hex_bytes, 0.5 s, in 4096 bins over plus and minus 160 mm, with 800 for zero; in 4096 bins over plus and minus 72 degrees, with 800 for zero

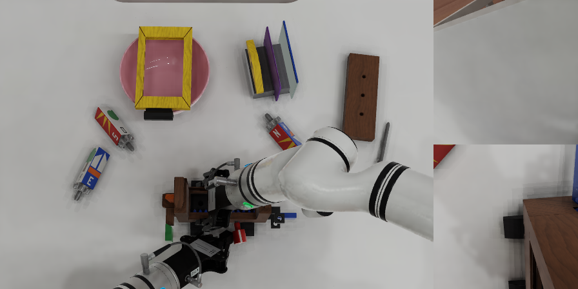R -20 904 154, -42 91 1, -1 1 -100, 52. L 16 923 101, 65 59 49, -76 50 42, 0. Camera 950, 0 96 27, 100 0 0

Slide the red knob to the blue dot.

800800800800800800D608077DD823800800800FFF
